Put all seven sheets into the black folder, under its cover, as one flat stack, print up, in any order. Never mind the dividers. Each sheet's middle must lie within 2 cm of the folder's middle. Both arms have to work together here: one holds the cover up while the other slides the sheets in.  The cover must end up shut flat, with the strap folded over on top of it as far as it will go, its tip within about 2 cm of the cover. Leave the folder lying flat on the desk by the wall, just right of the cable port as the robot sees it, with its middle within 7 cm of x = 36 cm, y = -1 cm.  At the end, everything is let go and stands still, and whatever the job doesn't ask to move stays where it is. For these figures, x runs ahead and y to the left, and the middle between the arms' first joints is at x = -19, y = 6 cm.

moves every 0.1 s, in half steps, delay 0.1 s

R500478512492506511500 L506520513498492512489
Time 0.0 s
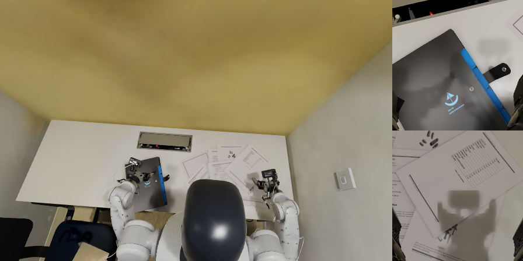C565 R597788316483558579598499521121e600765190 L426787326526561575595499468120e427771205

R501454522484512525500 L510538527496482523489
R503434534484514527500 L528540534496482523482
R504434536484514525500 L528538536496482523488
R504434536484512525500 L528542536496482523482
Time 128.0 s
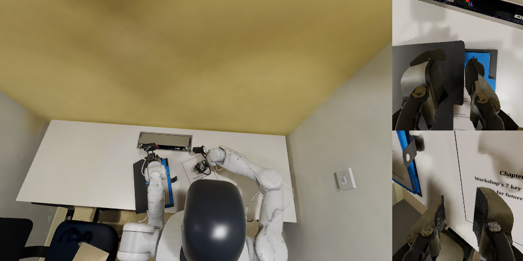C565 R500818328445582483577557527030e588732292 L433802347476576560597512522020e451780234

R577510528498494500500
R550506520
R550506518500498500500
R557506515498494500500
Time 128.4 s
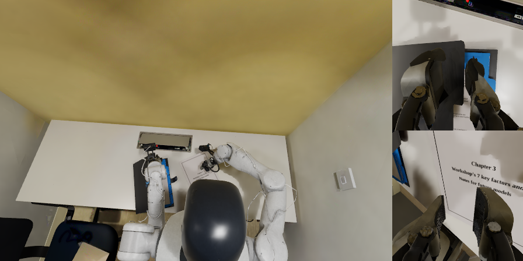C565 R511819332445581480576558529030e590732291 L433802347476576560597512522020e451780234

R571510525498496500500
R547506517
R538506512500498500500
R536504510498496500500
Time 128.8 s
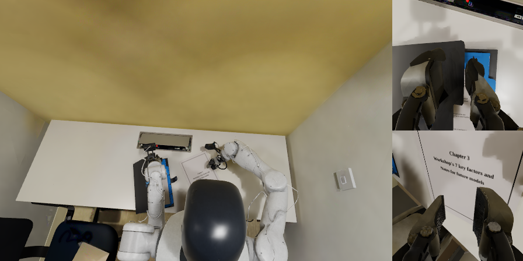C565 R521820335445580477574559531030e592732291 L433802347476576560597512522020e451780234

R538506512498498498500
R528504510500498500500
R519504507
R517504505
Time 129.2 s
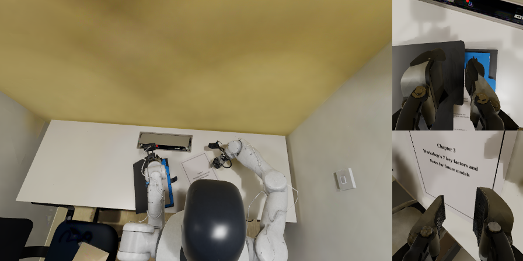C565 R528821337445580475573560533030e592733290 L433802347476576560597512522020e451780234

R515502504498498500500
R515502504
R511502506
R509500505
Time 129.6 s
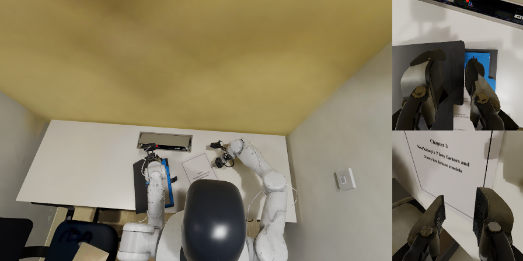C565 R531821338446580474573560533030e592733290 L433802347476576560597512522020e451780234

R509500505
R505500503
hold
hold
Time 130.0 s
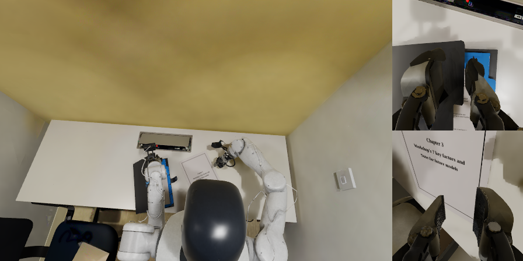C565 R533822338446580474573560533030e591734290 L433802347476576560597512522020e451780234

hold
R497530494
R494558489
R495572483500502500500
R498556490
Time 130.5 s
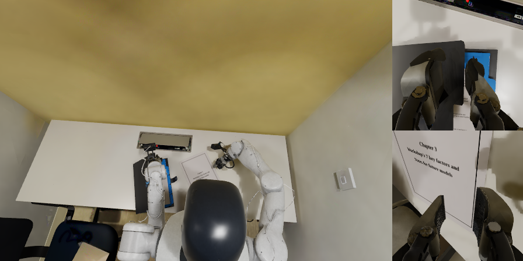C565 R532828337445580475572561533030e589737290 L433802347476576560597512522020e451780234

R501544496
R500530500
R502522498
R502516500500500498492
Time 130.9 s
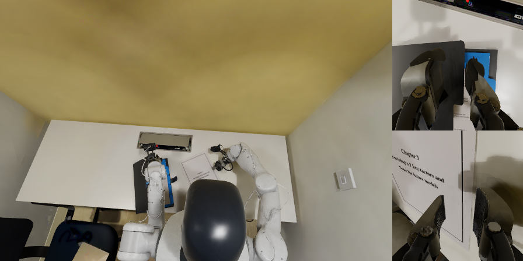C565 R531836336444579475572561533030e584742289 L433802347476576560597512522020e451780234

R500516498500500498492
R497514496500500498483
R499514494498500498487
R499510494498498500489
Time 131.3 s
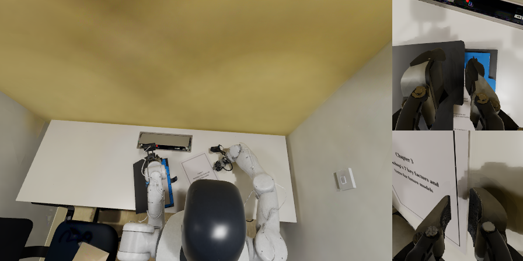C565 R531838337445580476573560532014e582744289 L433802347476576560597512522020e451780234

R499506496500498500495
R499504496
R500504498
R502504498
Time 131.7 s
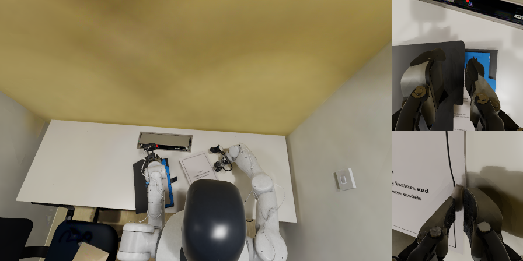C565 R531839336445579475572561533008e581744289 L433802347476576560597512522020e451780234

R502492498
R502478498
R505440503
R509410509
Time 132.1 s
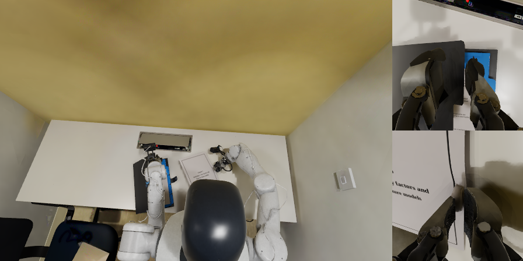C565 R531836335445580474573561532008e585742289 L433802347476576560597512522020e451780234

R510396513
R507394509
R507396507
R507396509
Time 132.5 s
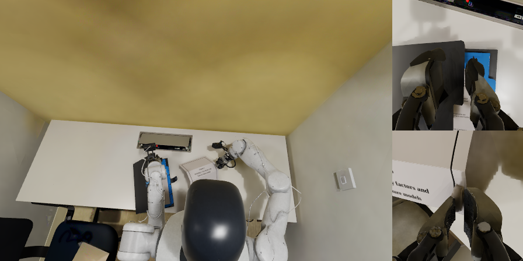C565 R533814336446580474573560532008e597729289 L433802347476576560597512522020e451780234

R507396509
R506396509
R503436508
R501476504
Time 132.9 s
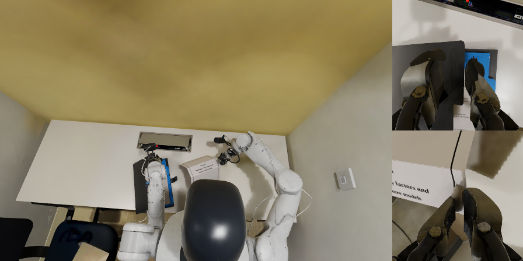C565 R535798338445580475573560533008e602721288 L433802347476576560597512522020e451780234

hold
hold
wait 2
R474502488503508493500
R448506476504514485500
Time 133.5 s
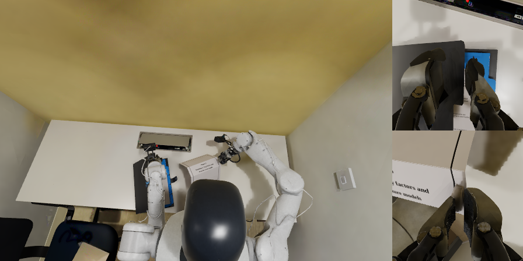C565 R533797338446581478575558530008e603719288 L433802347476576560597512522020e451780234

R432504464505512483500
R458502478505504491500
R458502478505504491500
R448508478506514485500
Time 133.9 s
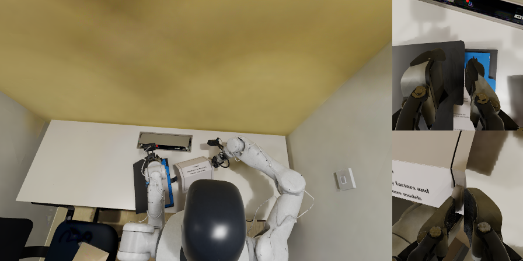C565 R524798333453587484583550525008e602717288 L433802347476576560597512522020e451780234

R427506463506510485500
R454502475503504493500
R454506481503502493500
R445516484504508487500
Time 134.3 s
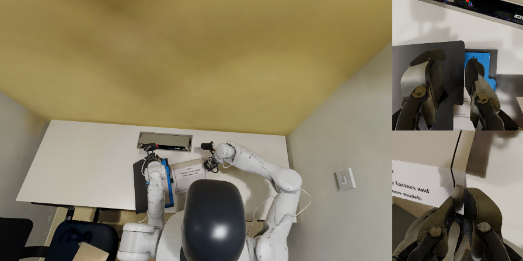C565 R514800329460591491589541520008e597717291 L433802347476576560597512522020e451780234

R425518471502504488500
R452510481501502494500
R455516487501500496500
R446526490503500491500
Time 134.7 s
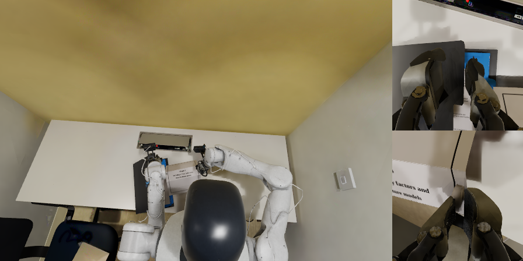C565 R504802325466594493592535518008e590719294 L433802347476576560597512522020e451780234

R430530481501498492500
R456518489
R458520490501500496500
R446528492503500493500
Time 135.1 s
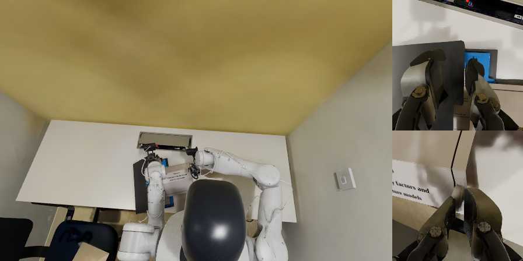C565 R494807323471595494594530519008e579722296 L433802347476576560597512522020e451780234

R430534481501498492500
R460522488
R460524492e456502501
R450532494e445508499
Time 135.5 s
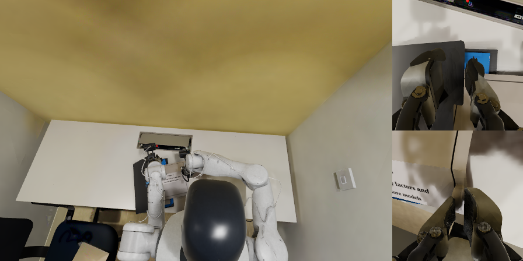C565 R483813321474596494595526518008e567725297 L433802347476576560597512522020e451780234

R437536486502498500500
R460524490
R458522488501500504500
R444526491503500506500
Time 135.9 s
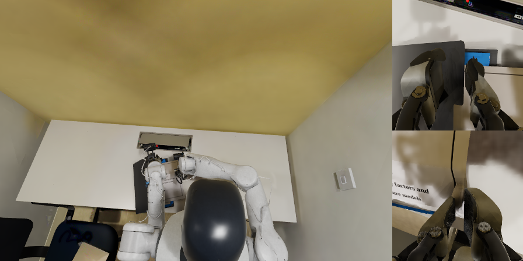C565 R474818319474596495595526519008e557729296 L433802347476576560597512522020e451780234

R434530482501498508500
R437530484502500510500
R446530488504500512500
R451526487502500510500
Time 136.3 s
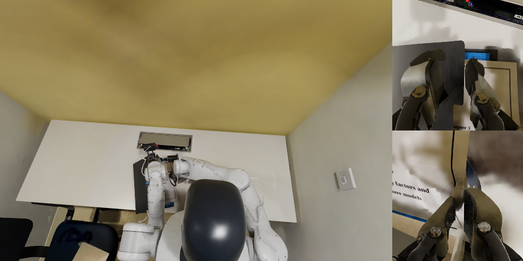C565 R463824317469595497593531520008e550733293 L433802347476576560597512522020e451780234

R466516491501500506500
R475516494503500506500
R477518496505500507500
R481518493503498506500
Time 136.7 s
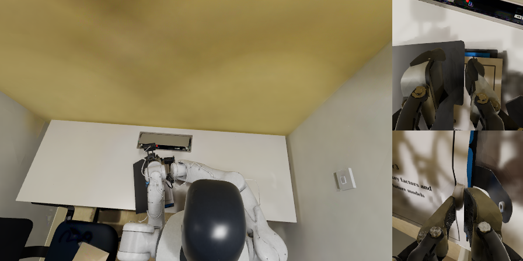C565 R456827316464593498591536520008e546737291 L433802347476576560597512522020e451780234

R483514493503498504500
R487510496503500504500
R487508496
R489508498501500504500
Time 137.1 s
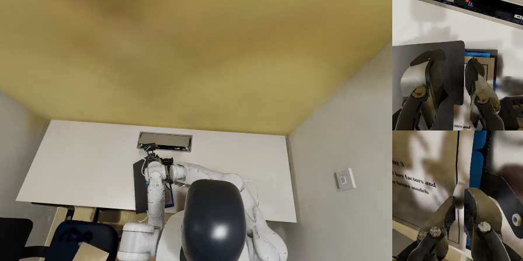C565 R453830315461592500590538521008e545740289 L433802347476576560597512522020e451780234

R488508498
R489510498503500504500
R491506497
R495502497
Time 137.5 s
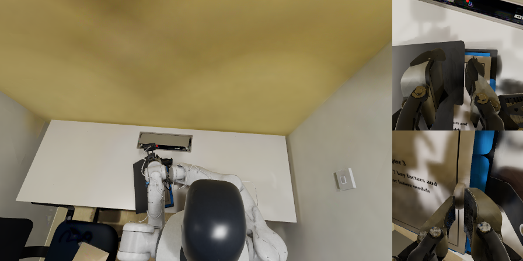C565 R451832314459591501589540522008e544741288 L433802347476576560597512522020e451780234

R496500499
hold
hold
hold
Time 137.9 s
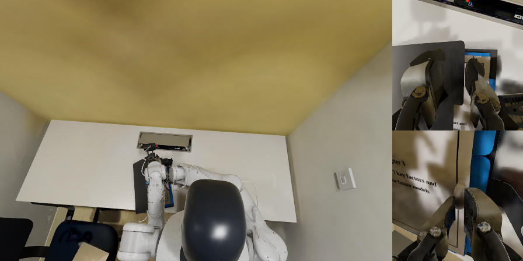C565 R451832314459591501589540522008e544742288 L433802347476576560597512522020e451780234

hold
R500500498500500500509
R500500498500500500509
R500500500500500500506
hold
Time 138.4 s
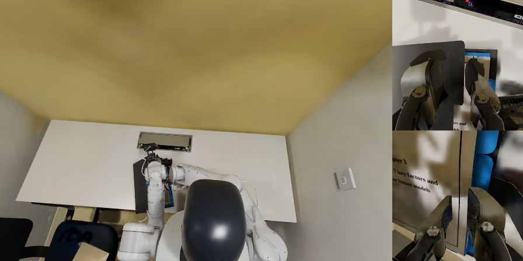C565 R451832314459591501589540522015e544742288 L433802347476576560597512522020e451780234

hold
hold
R500500500500500500515
R500500500500500500515
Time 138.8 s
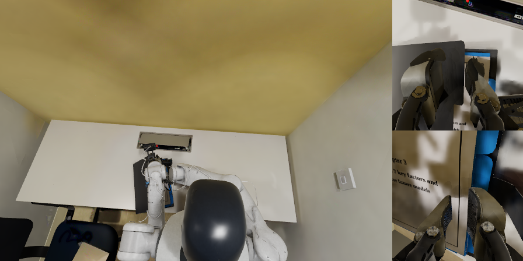C565 R451832314459591501589540522021e544742288 L433802347476576560597512522020e451780234

R500500500500500500509
hold
hold
hold
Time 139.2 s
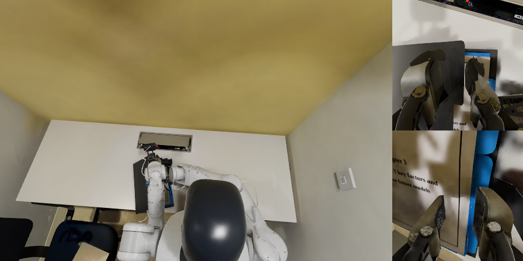C565 R451832314459591501589540522029e545741289 L433802347476576560597512522020e451780234

hold
R515474504498498511500
R530448507495498521500
R541434518496500523500
R524458510498500514500
R534476513497500505500
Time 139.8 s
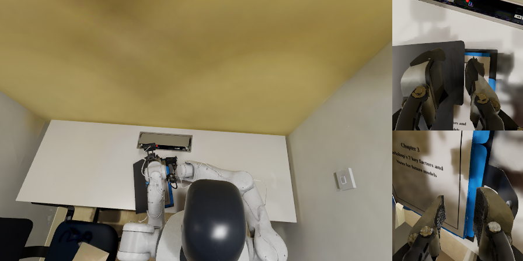C565 R456823316448585498583551522029e558739292 L433802347476576560597512522020e451780234

R553480516
R569476529496502501500
R543482517
R543486517
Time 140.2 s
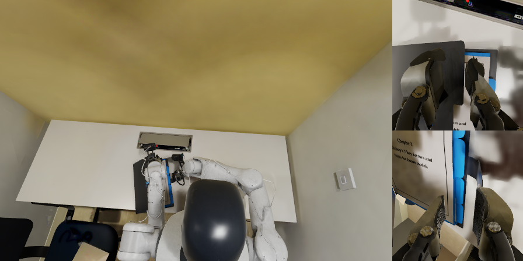C565 R466819319447585496583552520029e567736294 L433802347476576560597512522020e451780234

R555486516496500501500
R573486527
R550490518
R547492515503504504512e551502490 L511516502499500508500
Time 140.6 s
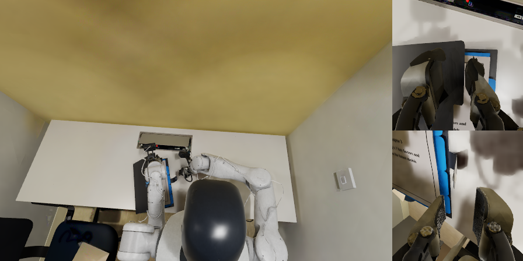C565 R478816323447585495583553519029e578734294 L433802347476576560597512522020e451780234

R559490515505506507512e568506483 L521530505497500517500
R572490521506510509508 L533542503493500519507
R547492513505506505500 L525530502496500513500
R546492511505506505510 L523530502496502513500
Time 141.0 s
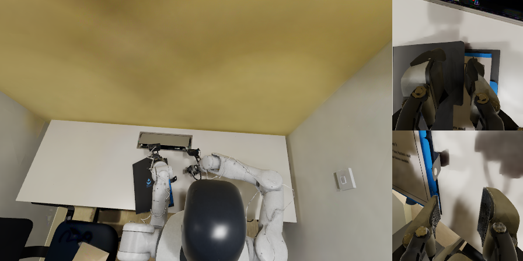C565 R489815326443582501581556517041e590733291 L436807348467574558594524523019e452779234

R557488515507506507510 L521536503495502519500
R574490523507508507506 L527544504495502521500
R549492515505506503500 L521530503496502513500
R551494512505506503510 L518530501496502513500
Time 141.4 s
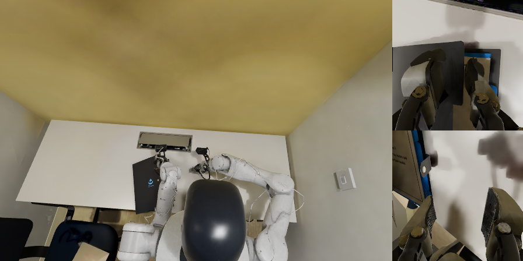C565 R499813329440579506579559516050e599732287 L439813348458571557591536522019e453779235

R559490515507506507510 L516536501495500519500
R576492522507510507506 L521544503493500521500
R549494515505506503500 L516530501496500513500
R519498505 L516536501497502517500
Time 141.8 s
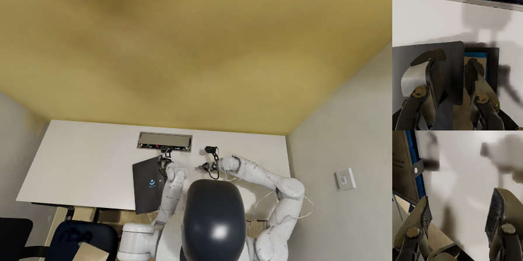C565 R512812333437577513578561515059e608731282 L442820348449566555585548521019e455779238

L517548503494502525500e500498528
L516552501492502524500e499498533
L511542502495502521500
L507534503497500519500
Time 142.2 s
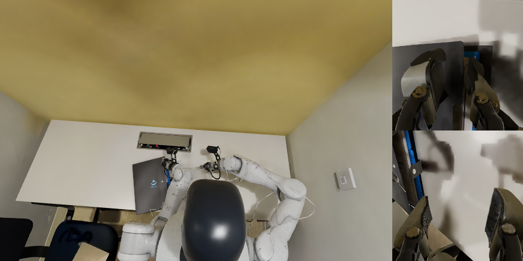C565 R512811333437576513577561515059e609731281 L444828349440559553577561520019e456779242

L506534501494500515500
L506520501497502509514
L506506501
L504500501500500500513
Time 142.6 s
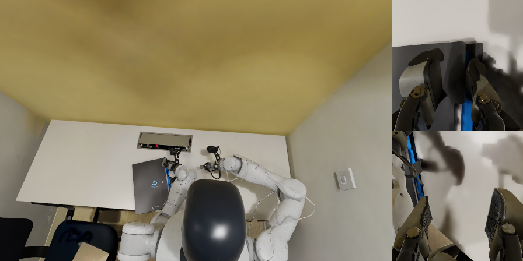C565 R512811333437576513577561515059e609731281 L445833349435555552571568518030e457778246

L504500501500500500506
L517484503500500500515e497498509
L529468505500500500513e504498510
L522454511502502500520
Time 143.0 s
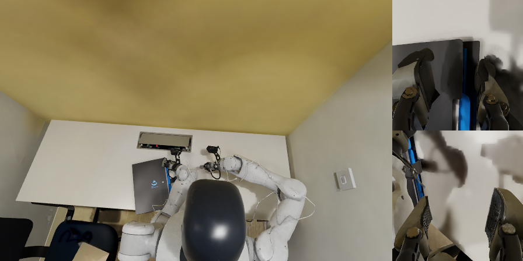C565 R512811333437576513577561515059e609731281 L447832349434555551571568518044e457778246

L509456507500500500514
L500464502500500500508
L502472500
L500476500
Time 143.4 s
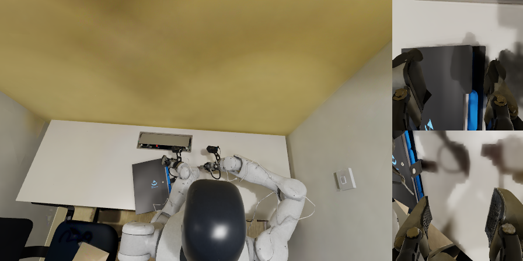C565 R512811333437576513577561515059e609731281 L449823350435556552572568517060e458778246

L498482500
L500486500e515498492
L500488500e517498491
L502490498
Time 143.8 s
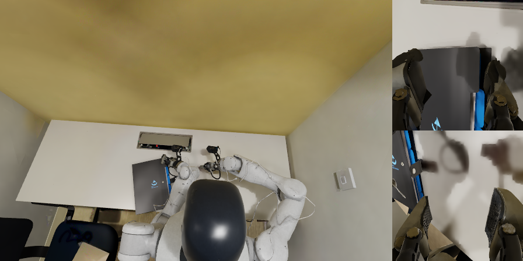C565 R512811333437576513577561515059e609731281 L449820350435555552571568517060e458778245

L498488498
L500488498
L500494500
hold
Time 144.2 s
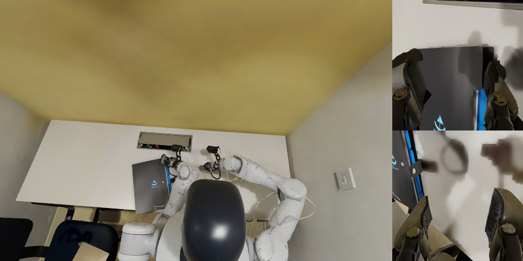C565 R512811333437576513577561515059e609731281 L449818350435555552571568517060e459778244

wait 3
L477490494498510488500
L452482489496518474500
L429472485499520470500
L431470485499520470500
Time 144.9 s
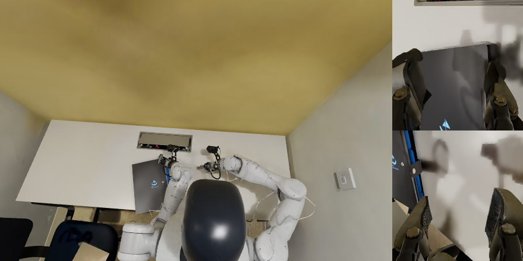C565 R512811333437576513577561515059e609731281 L444817349448565556581558508060e453779239

R474506488 L437474484498516476506e465502459
R448514476 L443476487499514480506e477500469
R432516464 L453482487499512480500
R432516466 L450480490499512482500
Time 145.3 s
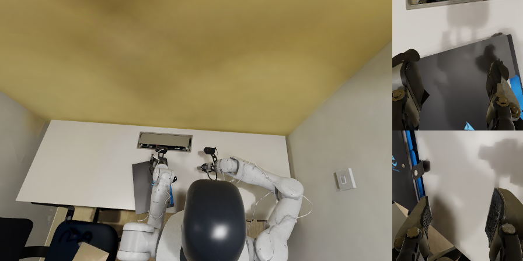C565 R504814329437577514578561515059e605733283 L433812346472574560592540494066e444780231

R430516469 L452480489497514482500
R432516466 L448480490497512482500
R432516466 L448480490497512482505
R432518468 L447480488497512482505
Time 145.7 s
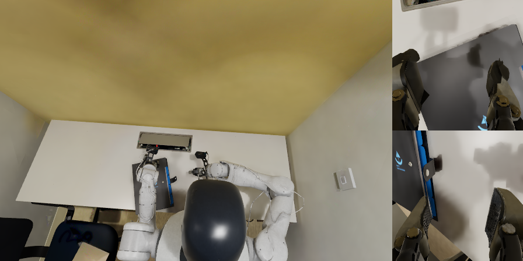C565 R491817324437577514578561516059e597738286 L426809344491579560595525482067e438779230

R434516468 L450480490499512482500
R434520470 L467486495501506492500
R433524474 L482496499
R437524475
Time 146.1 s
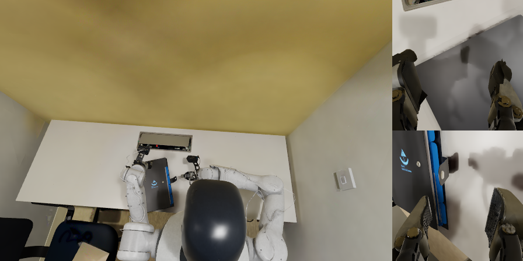C565 R480820319437576514578561516059e590742287 L420806342500580561596518477070e434779230

R451526485
R465526493
R473526498
R484516499
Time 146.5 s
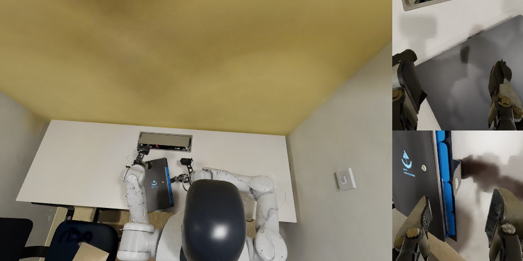C565 R471825317437576513577561516059e581747288 L419806342500580561596518477070e434779230

R488514500
R488514502 Le483498497
R488516498 Le481496497
R489514498
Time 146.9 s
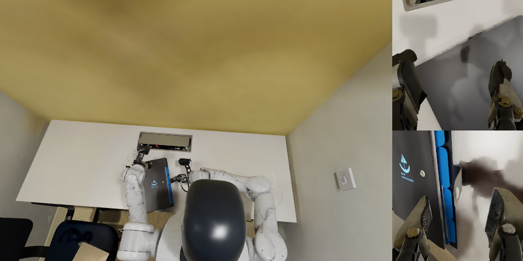C565 R468827317437576514577561515059e578748288 L419806343500580560596518477070e432779230

R491512497
R492510499
R492510499
R491510497e491514493
